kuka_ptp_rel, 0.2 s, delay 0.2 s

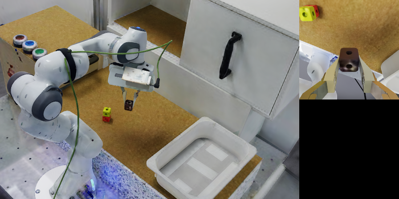R joints -4 -43 3 -144 -6 89 14, 265 -35 181, -22 -13 -97, 51 -86 0, 35. Camera -634 -852 1275, 59 47 -66, 67 -74 7

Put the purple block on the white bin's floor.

PTP_REL {A1 -0.58, A2 0.64, A3 -1.39, A4 0.63, A5 -1.40, A6 0.27, A7 -1.49}
GRIP(0.0)
